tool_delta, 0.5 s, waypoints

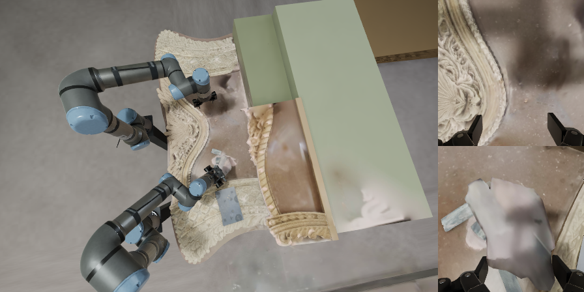R -3 1111 29, 32 92 24, 60 0 -80, 83. L -78 999 456, 0 100 0, 92 0 38, 83. Camera 1191, 1 98 19, 100 -1 0

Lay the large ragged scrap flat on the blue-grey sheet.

R419673477477496557460 L542497476500500500501
